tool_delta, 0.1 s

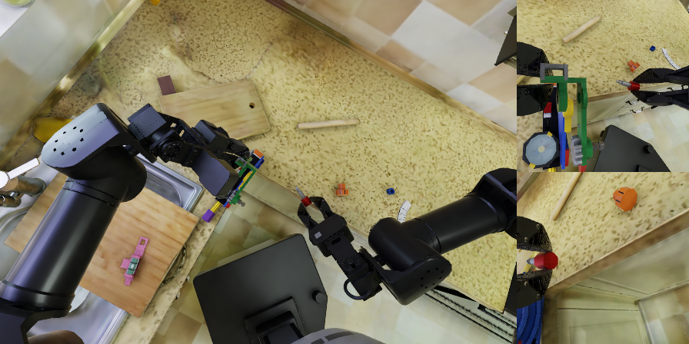R 233 689 56, -11 80 59, -79 29 -54, 22. L 53 607 154, 62 78 4, -53 46 -71, 6. Camera 799, 14 97 19, 99 -14 0

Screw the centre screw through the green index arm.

R490506499499499495478 L499503501500500500494
